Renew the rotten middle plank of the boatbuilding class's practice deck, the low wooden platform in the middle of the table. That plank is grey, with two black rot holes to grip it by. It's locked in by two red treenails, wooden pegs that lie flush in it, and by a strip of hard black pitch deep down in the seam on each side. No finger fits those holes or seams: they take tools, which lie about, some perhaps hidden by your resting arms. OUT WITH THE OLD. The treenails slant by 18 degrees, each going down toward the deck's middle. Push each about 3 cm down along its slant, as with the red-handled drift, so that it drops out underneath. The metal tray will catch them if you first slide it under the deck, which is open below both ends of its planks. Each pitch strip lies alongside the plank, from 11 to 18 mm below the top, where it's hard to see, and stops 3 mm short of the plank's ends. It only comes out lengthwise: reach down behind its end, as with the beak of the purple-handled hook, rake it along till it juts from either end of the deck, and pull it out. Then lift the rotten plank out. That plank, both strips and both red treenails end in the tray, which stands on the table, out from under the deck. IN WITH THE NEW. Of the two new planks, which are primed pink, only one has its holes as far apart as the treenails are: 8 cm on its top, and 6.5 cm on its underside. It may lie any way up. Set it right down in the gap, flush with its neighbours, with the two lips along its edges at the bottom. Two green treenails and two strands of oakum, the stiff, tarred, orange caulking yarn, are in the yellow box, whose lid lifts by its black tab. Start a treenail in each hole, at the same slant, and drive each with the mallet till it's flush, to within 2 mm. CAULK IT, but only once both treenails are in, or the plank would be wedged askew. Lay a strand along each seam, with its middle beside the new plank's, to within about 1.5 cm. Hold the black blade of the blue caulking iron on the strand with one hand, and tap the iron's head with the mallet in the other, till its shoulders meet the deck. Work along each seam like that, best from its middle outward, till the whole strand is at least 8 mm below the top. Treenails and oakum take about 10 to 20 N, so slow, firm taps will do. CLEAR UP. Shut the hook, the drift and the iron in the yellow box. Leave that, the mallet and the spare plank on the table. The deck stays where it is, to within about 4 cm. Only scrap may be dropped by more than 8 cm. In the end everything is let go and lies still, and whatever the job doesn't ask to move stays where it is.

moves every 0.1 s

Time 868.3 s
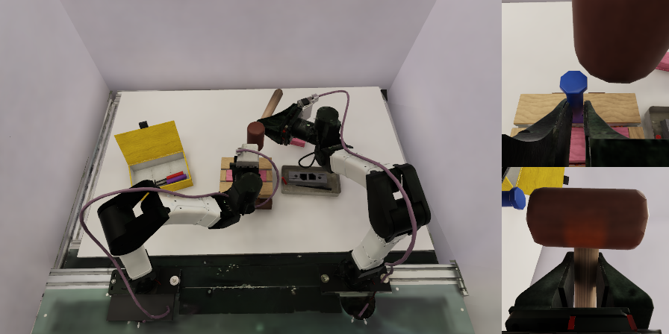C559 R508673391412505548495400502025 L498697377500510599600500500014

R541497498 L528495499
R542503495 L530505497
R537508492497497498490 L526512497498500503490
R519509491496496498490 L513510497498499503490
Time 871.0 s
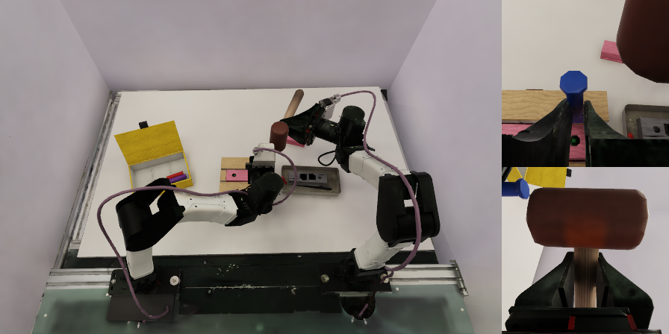C559 R523673390412506547495400504025 L508698376499513599600500501014

L499502502
L500502501
hold
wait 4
R492501500 L500502501
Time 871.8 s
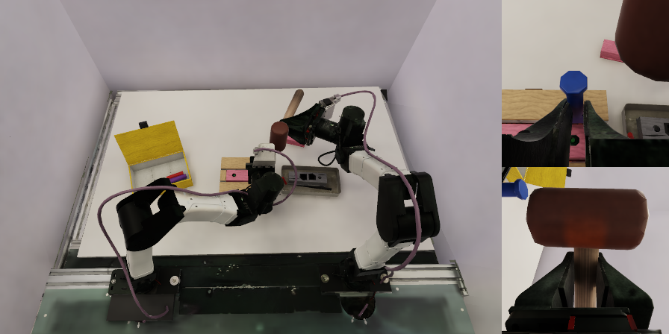C559 R523673390412506547495400504025 L509699376500514599600500500014

R484502499501499500490 L500503501
R478503500 L500504501
R477504501 L499505501
R479506505 L499504501
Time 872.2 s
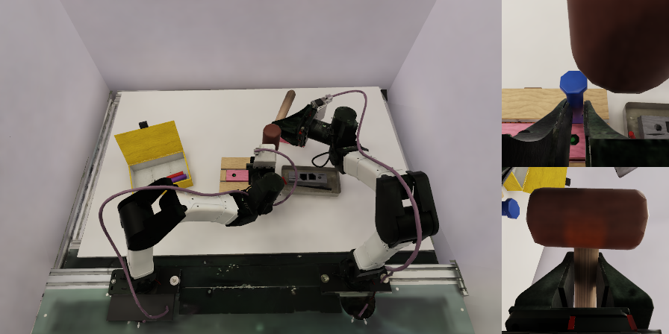C559 R516672388411506544495400502025 L509700377500514599600501500014

R480507508 L499504501
R487508510499503500490 L499504500
R493509511499503500490 L499504500
R498509512499503500490 L499503500
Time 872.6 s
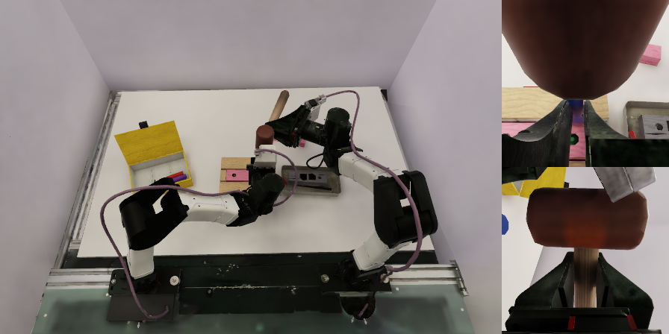C559 R512672387411505544495400502025 L509701377500514599600501500014

R499509512499503499490 L498503500
R499532511 L498502500
R499555511 L498502500
R499553509 L498504500
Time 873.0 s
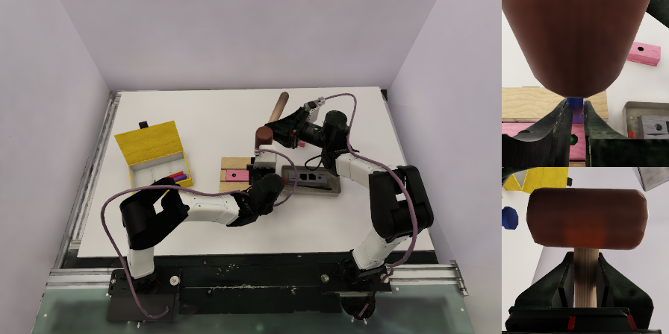C559 R512679389411505546495400503025 L509701377500514599600501500014

R500539505 L498507500
R500492503 L498505500
R500467502 L498501499
R501468502 L498501499
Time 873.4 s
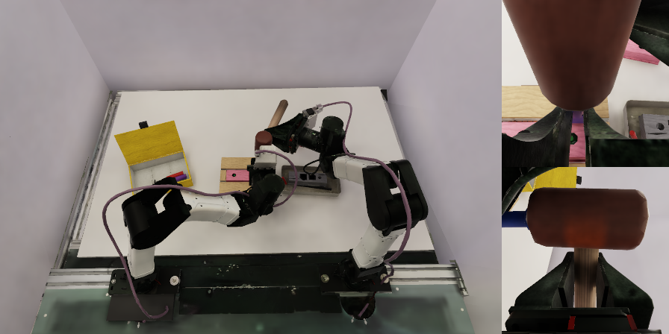C559 R512682390412507546495400507025 L509702377500514599600501500014

R500470501503500499490 L497501499
R500502501504500499490 L497501499
R500538501 L497501499
R500542502 L498501499
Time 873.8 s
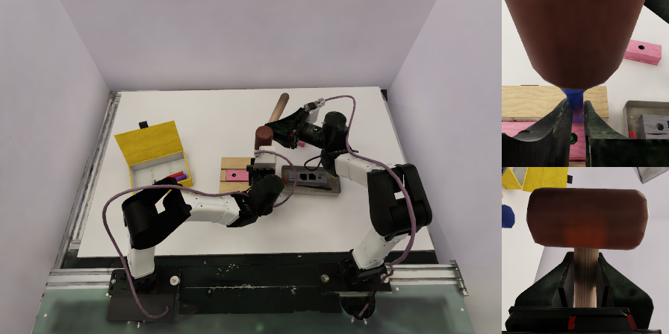C559 R512679389412505547496400503025 L509702377500514599600500500014

R500537502 L498501499
R500496502 L498501499
R500466500503500498490
R501467501502500498490
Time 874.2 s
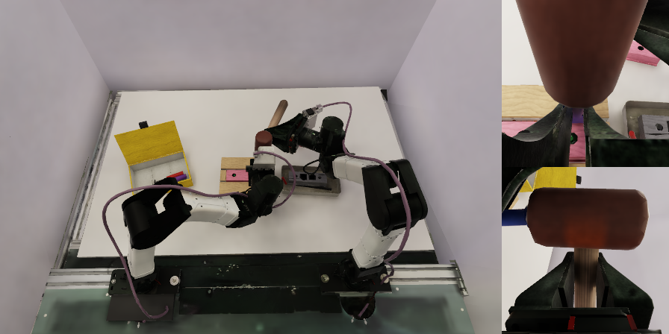C559 R512682390412507546496400507025 L509702377500513599600499500014

R500469501504500498490
R500480501505500499490
R500494501
hold
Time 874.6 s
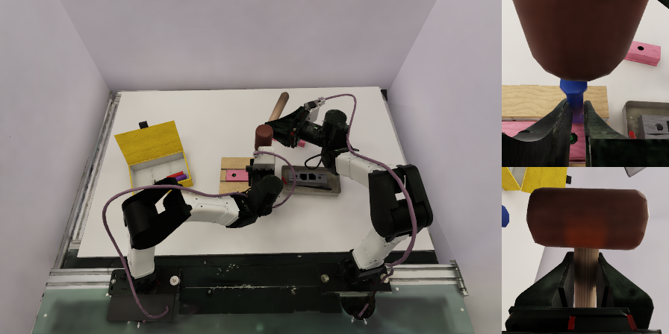C559 R512676390412505546496400504025 L509702377500513599600499500014

hold
R500497501
R500495501
R500494501
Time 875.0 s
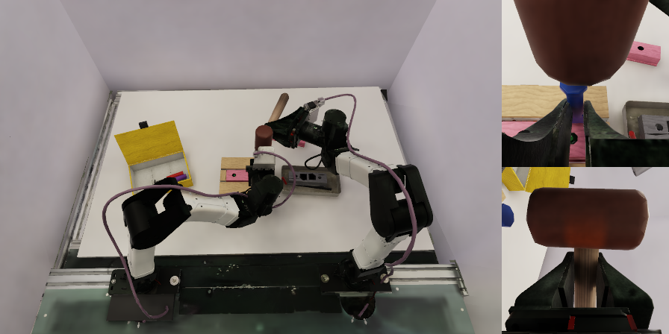C559 R512677390412507546495400504025 L509702377500513599600499500014

R500495501
R500496500
R500497500
R500498500
R500498500
R500498500
R501496500 L503500498500501500490
R501495500 L506498497500503499490
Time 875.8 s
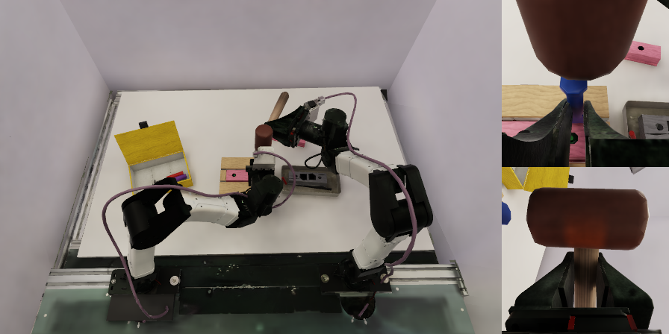C559 R512676390412506546495400503025 L509702377500513599600499500014

R508495501500501500490 L511496496500503498490
R514496502 L515493497501504497490
R524498501 L519491497501503497490
R532500501 L522489498500503497490
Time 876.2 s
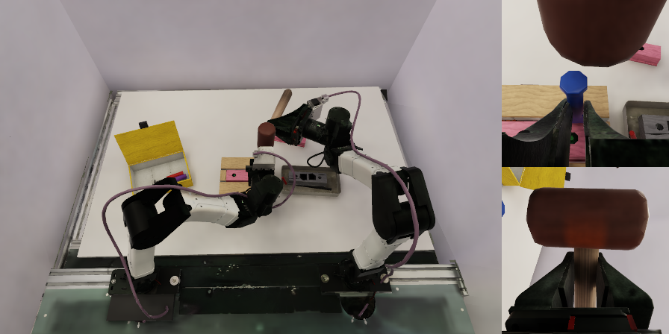C559 R515673391412505548495400502025 L509702377500514599600499500014

R536501499 L525488499500502498490
R535503495 L527487499500501498490
R533505492497497499490 L528488499501501498490
R532507491497496499490 L524491499501500500490
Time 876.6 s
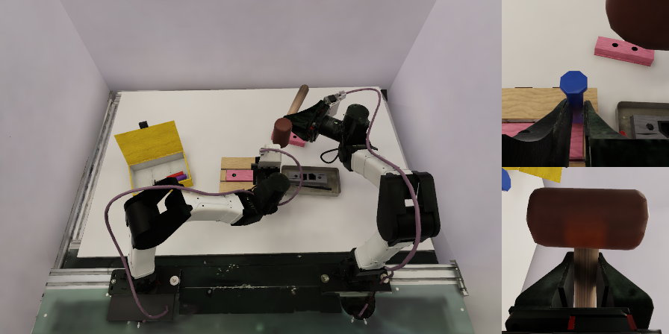C559 R527671392414504551495400500025 L512700377500515599600501500014

R522509491496496499490 L519494499
R511511491495496500490 L517494499
R502511492495496500490 L515493499
R499511492495495500490 L515493499501501497490
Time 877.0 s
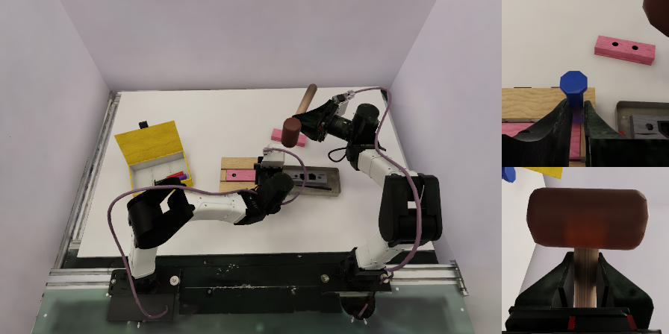C559 R532671392414504550495400499025 L513701377499515599600503501014

R499511493495496500490 L515493499501501497490
R500511493495497500490 L515493499501501497490
R500510495496498500490 L513494499502501496490
R501509497496499500490 L508496500501501497490
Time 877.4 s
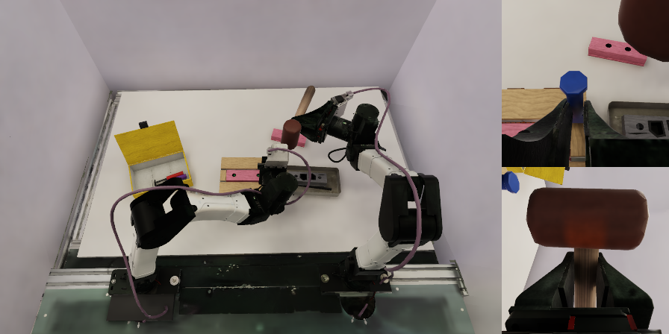C559 R531671391412505548495400501025 L516699376500514599600502500014

R501508498497499500490 L503498501
R501507499 L502498502
R500505499 L502498501
R500504500 L501498501
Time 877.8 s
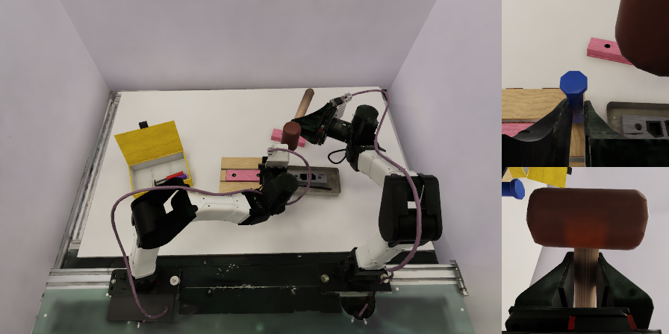C559 R531673390412506547495400503025 L517699376500514599600502500014

R500503501 L501498501
hold
hold
hold
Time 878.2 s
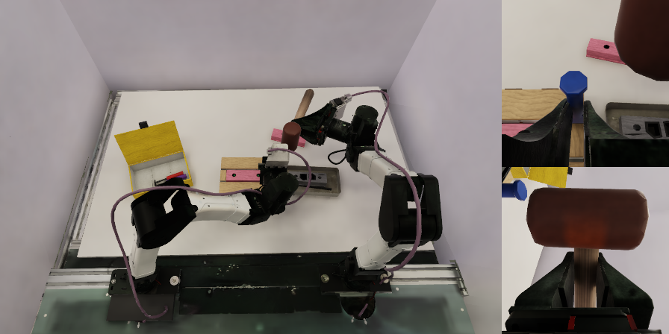C559 R531673390412506547495400503025 L517699376500514599600501500014

hold
hold
hold
hold
R514507506495507498490 L493487501498501501490
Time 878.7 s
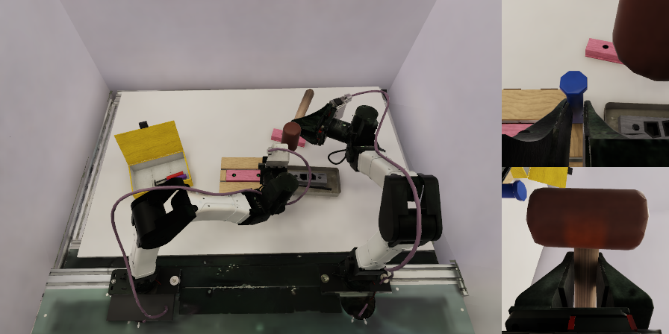C559 R531673390412506547495400503025 L517699376501514599600501499014

R529514510491514496490 L487474502496502502490
R548527504482523493490 L465472499487510508490
R561536495476529490490 L445471496480517512490
R565540482472531488490 L427479494473522516490
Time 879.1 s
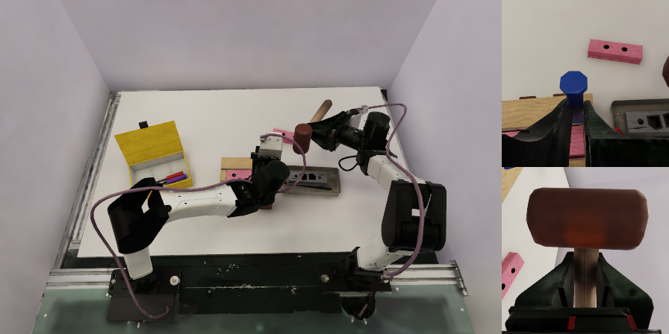C559 R545681391424520562491402520025 L510688377509523597599502490014

R564542475470530487490 L418498489468526521490
R562548467467528487490 L421519481464530527490
R560555461463527487490 L425534475460534531490
R557559452460526488490 L427537471459535531490
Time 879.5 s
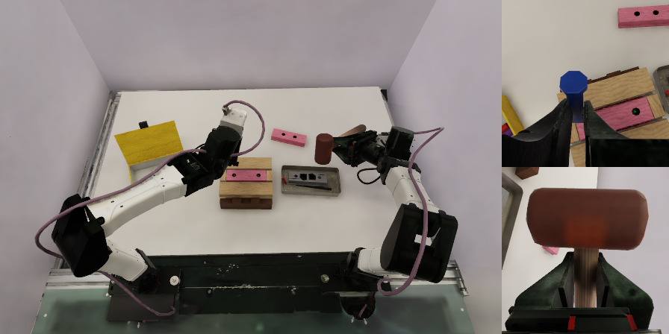C559 R566692385449546572490413549025 L485684378521551584594511469014

R554558445459525488490 L429527471459536529490
R548556437458523489490 L432518472461536525490
R544554432458522490490 L433515473462537524490
R537551427456520492490 L435527476461536526490
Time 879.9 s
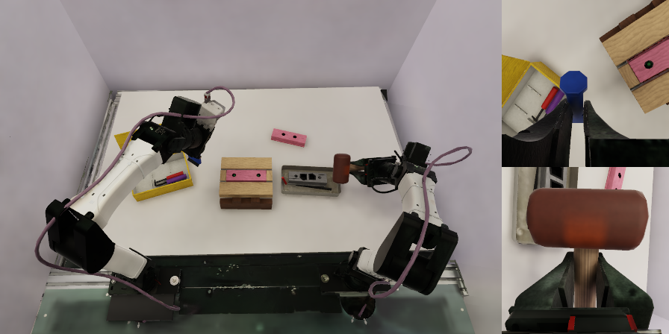C559 R583707371474575560498437578025 L462685378524578557581517443014

R532548423455519493490 L435538478459536527490
R525541426454517494490 L436548483459534529490
R519535431454516495490 L437550490461533529490
R514527441456513495490 L442555499465530530490
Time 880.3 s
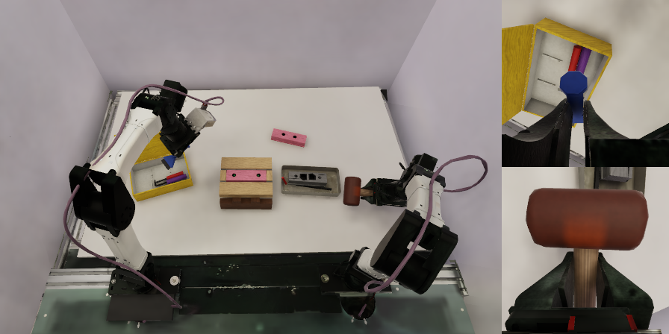C559 R592718354490595531508470595025 L444698380511597521559511420014

R513520450459512494490 L444558506469528531490
R512517460466511494490 L449555508474524530490
R509519465471509494490 L452550509478520527490
R503523471478506497490 L463540503484515520490
